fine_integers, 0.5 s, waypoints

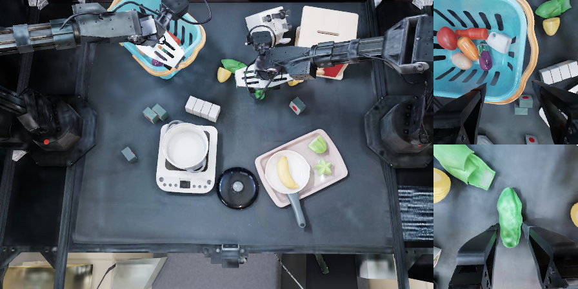R 128 -81 24, 17 5 -98, 14 -99 -2, 30. L 151 167 173, 30 -13 -94, -61 -79 -8, 61. Camera -314 27 1000, 27 1 -96, 1 -100 -1
12801,-8093,2385,-30874,-2128,-2701,2956,15088,16689,17285,29003,-10068,5212,6146

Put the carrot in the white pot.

12286,-7619,5233,-31004,-2159,-2696,0,22660,20742,17192,30623,-7152,5089,6176
